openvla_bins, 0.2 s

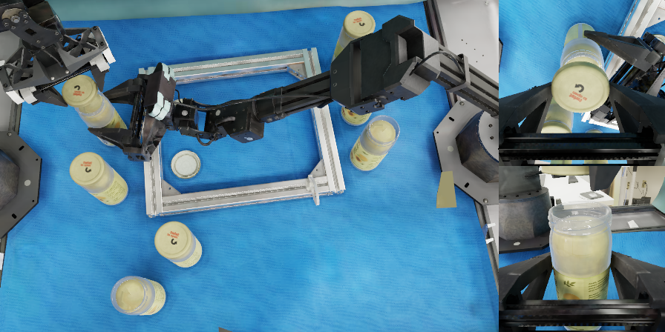R -265 -92 769, -100 -7 4, 8 -94 32, 55. L -270 -119 687, 2 32 95, 89 -44 13, 54. Camera 784, -1 -32 -95

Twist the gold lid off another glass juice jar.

128 127 125 128 128 128 255 138 130 124 132 142 127 164
